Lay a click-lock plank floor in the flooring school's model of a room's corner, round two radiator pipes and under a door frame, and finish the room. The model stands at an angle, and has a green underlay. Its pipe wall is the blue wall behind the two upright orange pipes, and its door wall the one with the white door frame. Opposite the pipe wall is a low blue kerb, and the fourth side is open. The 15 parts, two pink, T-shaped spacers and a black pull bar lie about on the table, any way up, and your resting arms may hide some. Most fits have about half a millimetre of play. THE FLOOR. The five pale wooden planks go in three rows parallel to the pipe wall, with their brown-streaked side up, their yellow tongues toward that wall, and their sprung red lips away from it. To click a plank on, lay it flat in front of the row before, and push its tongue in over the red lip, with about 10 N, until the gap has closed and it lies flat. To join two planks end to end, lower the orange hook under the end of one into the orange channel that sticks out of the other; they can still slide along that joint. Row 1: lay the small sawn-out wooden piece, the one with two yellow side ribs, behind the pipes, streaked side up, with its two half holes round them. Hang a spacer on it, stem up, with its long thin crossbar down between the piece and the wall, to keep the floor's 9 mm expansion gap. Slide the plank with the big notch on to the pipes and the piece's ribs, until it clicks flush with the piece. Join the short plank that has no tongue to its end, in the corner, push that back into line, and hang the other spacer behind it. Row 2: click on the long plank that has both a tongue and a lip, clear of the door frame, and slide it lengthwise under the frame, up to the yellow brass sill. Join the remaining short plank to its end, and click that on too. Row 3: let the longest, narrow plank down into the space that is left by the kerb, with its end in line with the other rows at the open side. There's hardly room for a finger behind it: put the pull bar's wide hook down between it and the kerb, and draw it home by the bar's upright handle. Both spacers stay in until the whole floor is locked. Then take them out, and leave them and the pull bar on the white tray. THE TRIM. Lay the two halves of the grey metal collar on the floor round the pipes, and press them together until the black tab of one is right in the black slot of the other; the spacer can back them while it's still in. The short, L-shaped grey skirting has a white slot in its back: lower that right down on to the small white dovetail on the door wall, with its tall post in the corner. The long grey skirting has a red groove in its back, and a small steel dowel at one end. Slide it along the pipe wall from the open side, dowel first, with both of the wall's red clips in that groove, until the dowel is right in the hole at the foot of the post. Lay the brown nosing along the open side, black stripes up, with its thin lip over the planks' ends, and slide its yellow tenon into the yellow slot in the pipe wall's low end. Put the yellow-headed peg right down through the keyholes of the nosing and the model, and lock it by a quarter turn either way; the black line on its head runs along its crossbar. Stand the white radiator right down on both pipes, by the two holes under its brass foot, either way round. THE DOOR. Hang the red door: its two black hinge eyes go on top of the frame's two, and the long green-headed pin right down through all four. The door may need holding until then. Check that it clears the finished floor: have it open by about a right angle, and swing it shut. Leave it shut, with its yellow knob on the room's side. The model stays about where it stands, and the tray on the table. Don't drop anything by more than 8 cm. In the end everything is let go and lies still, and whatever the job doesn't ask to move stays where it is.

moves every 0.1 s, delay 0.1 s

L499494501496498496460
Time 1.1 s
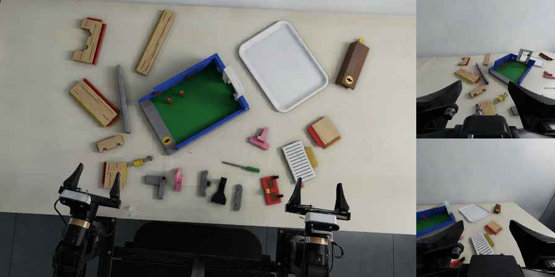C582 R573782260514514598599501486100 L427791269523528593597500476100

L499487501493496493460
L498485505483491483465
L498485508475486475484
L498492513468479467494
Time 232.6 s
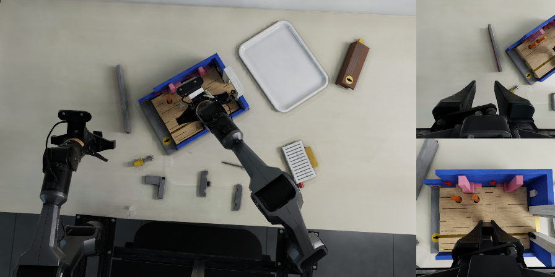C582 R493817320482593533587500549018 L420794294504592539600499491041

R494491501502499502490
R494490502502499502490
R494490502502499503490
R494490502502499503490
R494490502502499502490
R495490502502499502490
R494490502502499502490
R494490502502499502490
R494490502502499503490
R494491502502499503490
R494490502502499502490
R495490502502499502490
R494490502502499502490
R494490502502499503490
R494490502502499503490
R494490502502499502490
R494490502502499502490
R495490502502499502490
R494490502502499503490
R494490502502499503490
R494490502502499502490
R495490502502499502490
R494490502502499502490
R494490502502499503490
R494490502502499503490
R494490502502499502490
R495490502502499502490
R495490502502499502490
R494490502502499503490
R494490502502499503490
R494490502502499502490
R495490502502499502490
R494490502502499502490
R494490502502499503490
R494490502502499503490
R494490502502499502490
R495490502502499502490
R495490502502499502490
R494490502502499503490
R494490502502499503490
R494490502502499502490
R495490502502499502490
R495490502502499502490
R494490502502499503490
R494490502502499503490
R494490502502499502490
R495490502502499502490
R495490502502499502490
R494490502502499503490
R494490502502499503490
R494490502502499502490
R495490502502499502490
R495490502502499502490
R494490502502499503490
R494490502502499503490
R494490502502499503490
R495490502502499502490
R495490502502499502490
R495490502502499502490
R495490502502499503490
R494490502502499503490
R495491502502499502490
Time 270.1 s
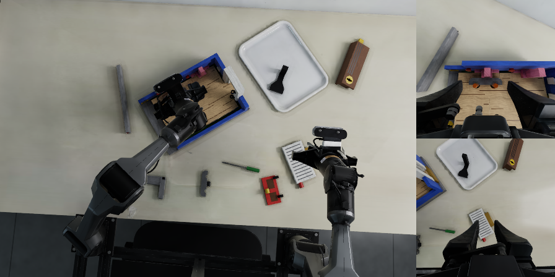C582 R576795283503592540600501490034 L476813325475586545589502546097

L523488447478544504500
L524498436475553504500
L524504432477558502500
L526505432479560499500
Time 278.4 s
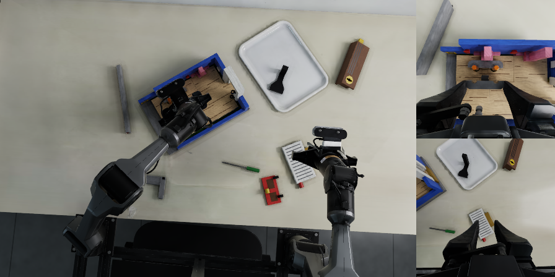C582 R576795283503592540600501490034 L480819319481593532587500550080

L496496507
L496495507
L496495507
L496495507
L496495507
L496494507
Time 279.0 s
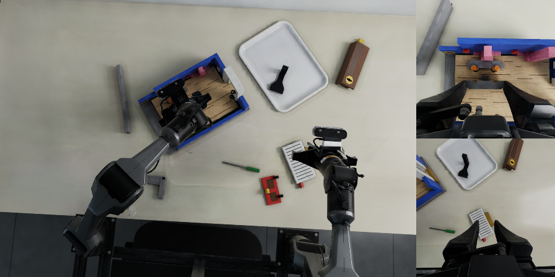C582 R576795283503592540600501490034 L480819319481593532586500550080

L496495506
L498496504
L499496503
L500496502
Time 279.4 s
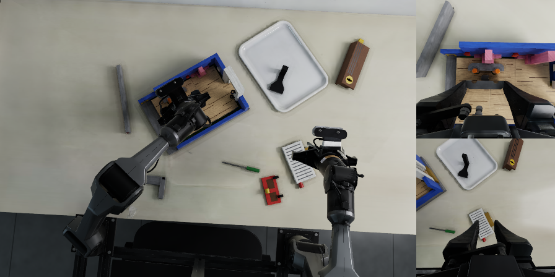C582 R576795283503592540600501490034 L479819320480592533586501550080

L500496502
L500497502
L500496502
L500496502
L500496502
L500496502
L500496502
L500497502
L500497502
L500497501
L501497501
L500498501
L500497501
L500497501
L501498501
L501497501
L501497501
L500504502
L500510503
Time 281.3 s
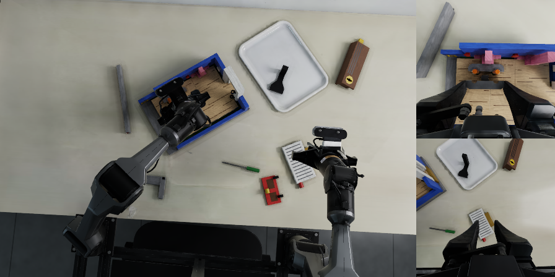C582 R576795283503592540600501490034 L479819320480592534586500550080

L499510504
L497510503499501500490
L495507503
L494505504
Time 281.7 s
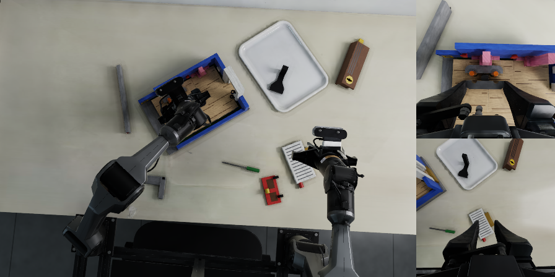C582 R576795283503592540600501490034 L479820322481592535586498551080

L494504506
L493504508
L492503510
L491502513
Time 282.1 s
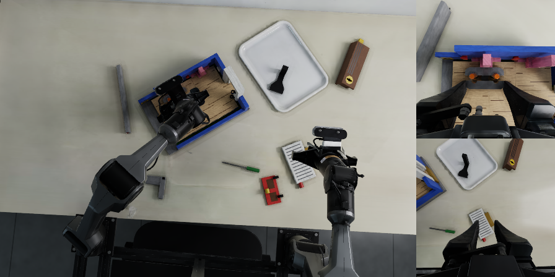C582 R576795283503592540600501490034 L477821323481592534587500550080

L494500512
L494500511
L494500510
L494500509
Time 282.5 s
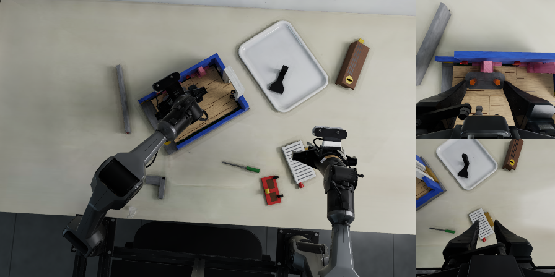C582 R576795283503592540600501490034 L477821324481592533587500550080

L498500503
L502501498
L502501498
hold
hold
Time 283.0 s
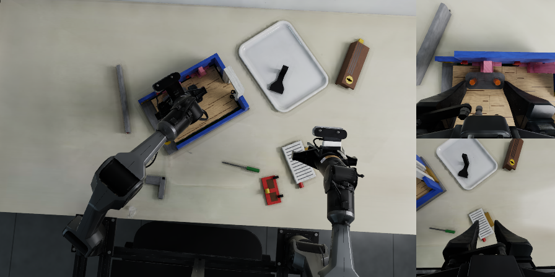C582 R576795283503592540600501490034 L477821324481592534586500550080

hold
hold
R497492505500499499500 L500500499500500500514
R495484510500498499500 L500500500500500500509
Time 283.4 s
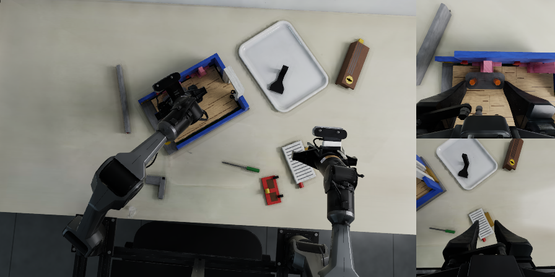C582 R576794283503592540600501491034 L477821324481592534587500550081

R485475526501495499500 L500500500500500500506
R477473539501492499500
R464476550502490499500 L500492497
R456480555502489499500 L501483496
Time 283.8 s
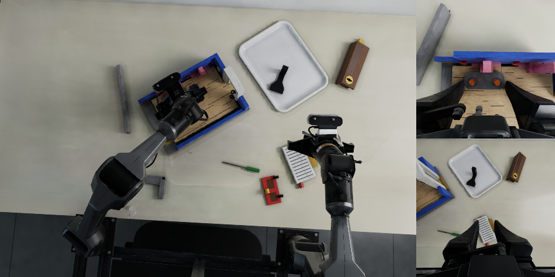C582 R570786293501590543600501497034 L477821325481592534587499550088

R448487555502488499500 L502473495
R443492552502488499500 L503466494
R438498547502488499500 L492458496499504499500
R435501543502489500500 L480453498498507498500
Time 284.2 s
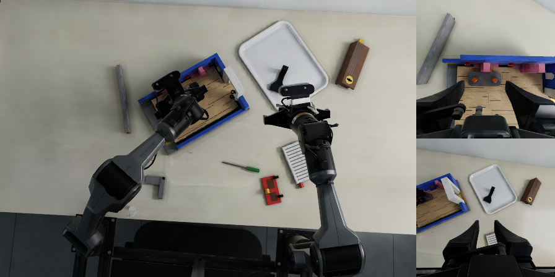C582 R549781314493588547599500514034 L477812324481592536587499549088

R432506538502489500500 L461452495496511498500
R430509534502489500500 L443455491494514499500
R427514528502489500500 L433462482493516500500
R426516524503490500500 L432467477494518499500
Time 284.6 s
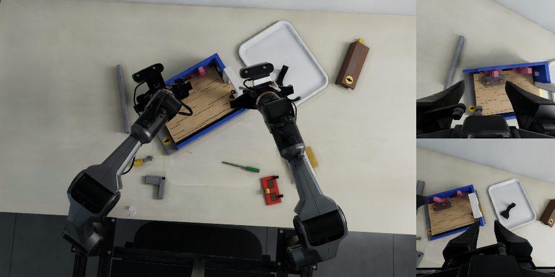C582 R525784325486587547596500528034 L461796323489593535593498536088

R425519518503490500500 L433474469496519499500
R424520515504490501500 L436478464497521499500
R426523510504491502500 L442486460500521499500
R428525506504491502500 L446492458502521499500
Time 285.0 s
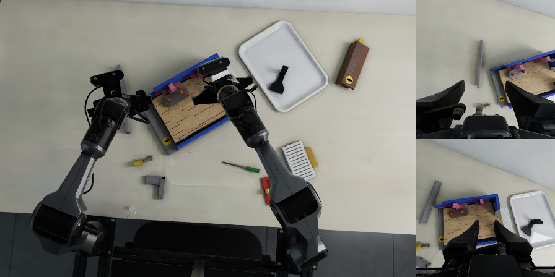C582 R500792330479586547592500539034 L437788311495594532599499516088

R437526503503492502500 L456501459504519500500
R444525501503493501500 L464507462505517500500
R457523500503495501500 L476512470506514500500
R466520501503496501500 L484515477505511500500
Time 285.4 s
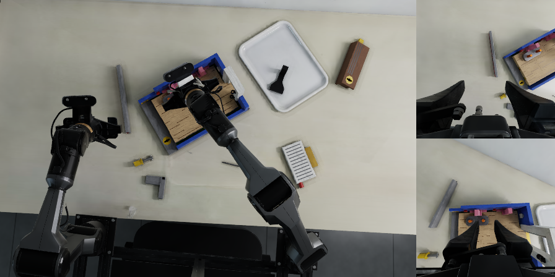C582 R480801329474585546588501548034 L422790297501593536600500497088

R478516503503498501500 L492514487504507500500
R486512504 L497512493503503499500
R493506504 L500506499
R496501504 L502502501
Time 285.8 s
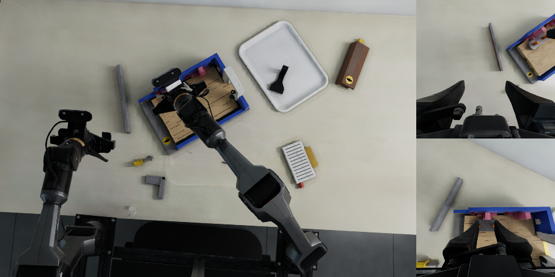C582 R475807328473584547587501549034 L420794293502592538600501491088

R498499503 L502499502
R498499503 L502498501
R498499503 L503498501
R498499503 L503498501
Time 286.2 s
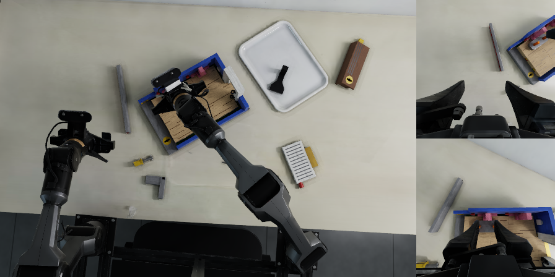C582 R475807329472584547587501549034 L419794293502592539600501491088

R498499503 L503499501
R498499503 L503499501
R498499503 L503499501
R498500503 L503499501
R498500502 L503499501
L502499501
hold
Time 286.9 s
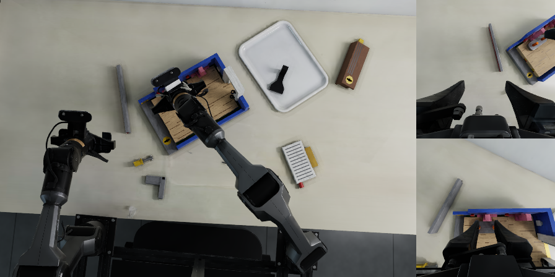C582 R474807329473584548587501549034 L420794294504592539600500491088

hold
hold
R500507503
R500514505
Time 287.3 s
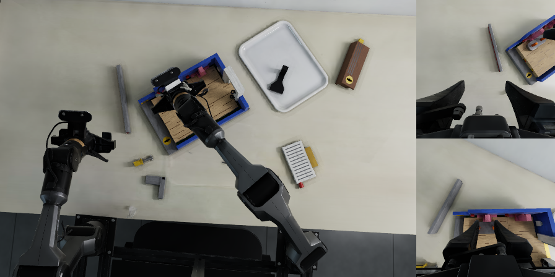C582 R474807330472583548587500549034 L420794294504592539600499491088

R500517506
R501518505
R502512504
R503509503
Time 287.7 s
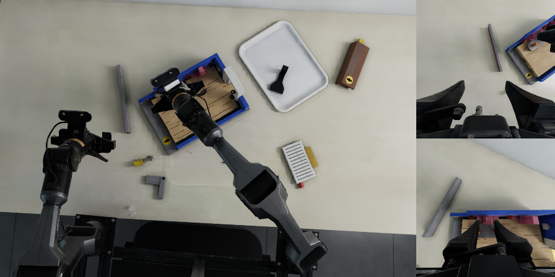C582 R473812331472583548587501550034 L420794294504592539600499492088

R503508504
R502509504
R503511504
R503510505
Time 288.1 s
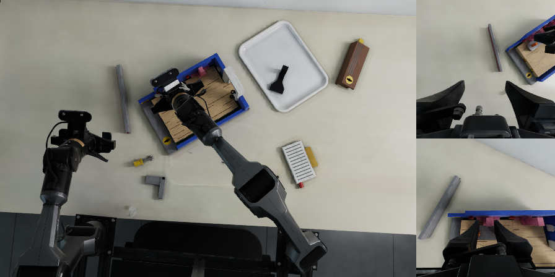C582 R473814331472583548587501550034 L420794294504592539600499492088

R503507504
R503504504
R503501503
R503500503
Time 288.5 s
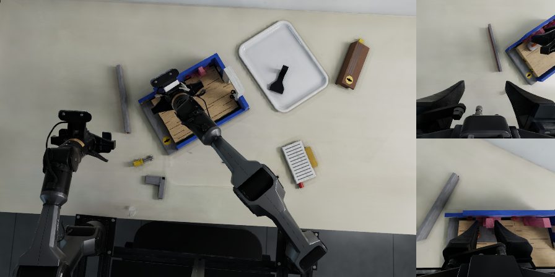C582 R473816332472583548587500550034 L420794294504592539600499492088

R503499503
R503499503
R503500503
R504500502
R504500502
R504501502
R504501502
R504501502
R504500502
R504500502
R504501502
R503501501
R503500501
R503500501
R503501501
R502501501
R503501501500500500466
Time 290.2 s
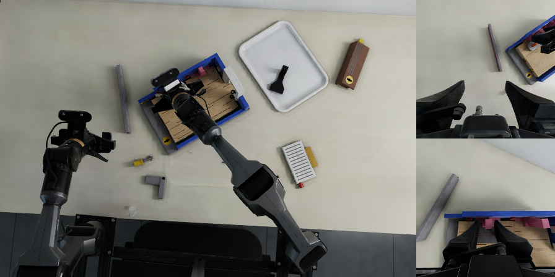C582 R473816332472583548587500550034 L420794294504592539600499492088

R502500501500500500466
R502501500500500500481
R502501500499500500489
R502501500499500500489
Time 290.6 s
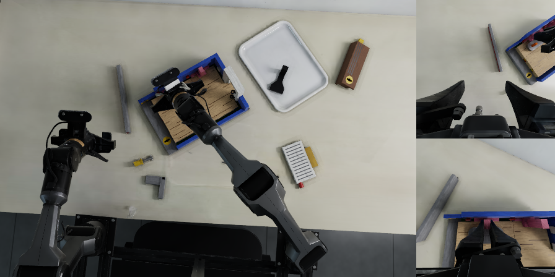C582 R473816332472583548587500550012 L420794294504592539600499492088

R502501500499500500489
hold
hold
hold
R502501500
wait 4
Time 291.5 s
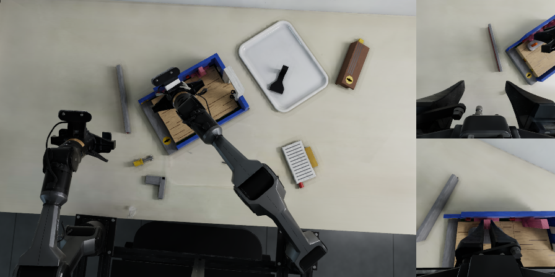C582 R473816332472583548587501550012 L420794294504592539600499492088

R501492499
R501484499
R501472499
R500461499
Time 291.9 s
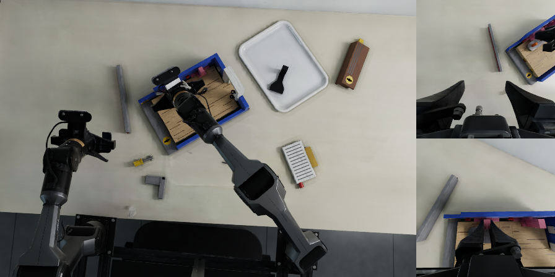C582 R474814333473584547587501549012 L420794294504592539600499492088

R497445508503498506490
R495432517506497513490
R506427533513499524490
R517419550520502533490
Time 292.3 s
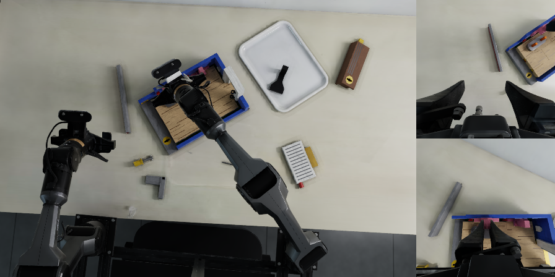C582 R475803334466583544586509550012 L420794294504592539600499492088

R536421562528510534490
R554430565530517530490
R567459547522521520490
R571479535517523513490
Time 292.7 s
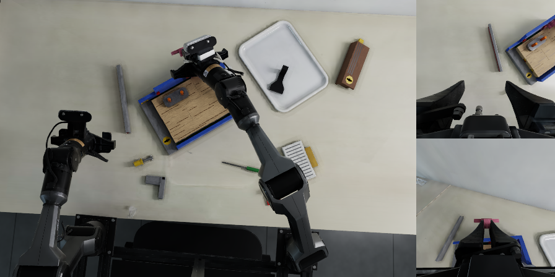C582 R491783355452553570588526541012 L420794294504592539600499492088

R575491525514525508490
R579495519514528504490
R582499511511528501490
R583503506507526499490
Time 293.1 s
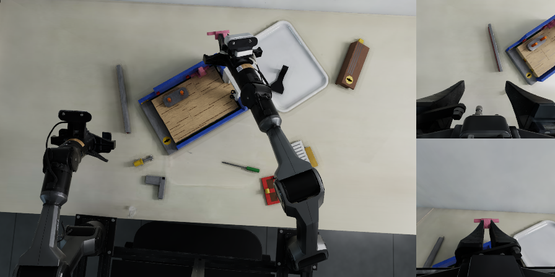C582 R517785362473541587595528516012 L420794294504592539600499492088

R582508497504525496490
R582513491502526494490
R579518483500525492490
R577522478498525491490
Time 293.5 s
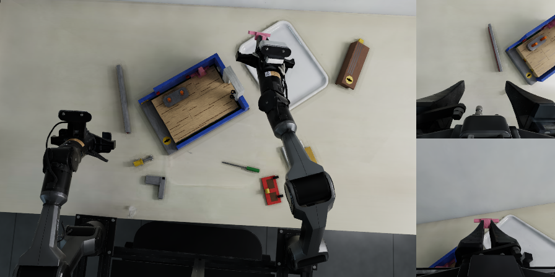C582 R542791361498541591597524492012 L420794294504592539600499492088

R571526472496523489490
R567528469494521489490
R554530468493517490490
R544531469492514491490
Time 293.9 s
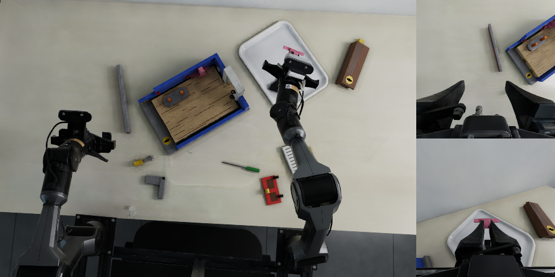C582 R566802352525546585593512466012 L420794294504592539600499492088

R527529476493509493490
R516530482493505495490
R507529489496502496490
R503527494498501498490
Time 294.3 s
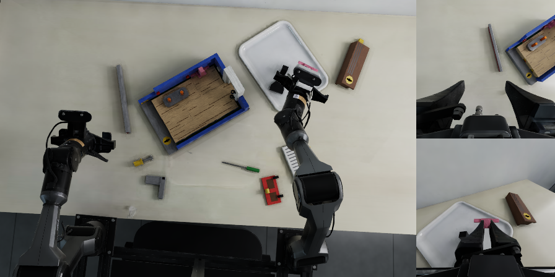C582 R575813344537552577590502456012 L420794294504592539600499492088

R500522498
R499518499
R499513499
R499510499
